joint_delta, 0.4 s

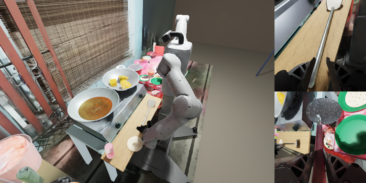R joints 72 -37 -157 -104 113 -5 60, 151 -397 415, 26 63 -73, 3 -76 -65, 20. L joints 159 -40 -102 -88 5 -48 -20, 91 321 240, 45 -65 -61, -89 -34 -29, 28. Camera -119 907 1103, 33 -71 -62, -91 -42 0

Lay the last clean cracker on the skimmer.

R500500500500500500500480 L532388443486645499605499
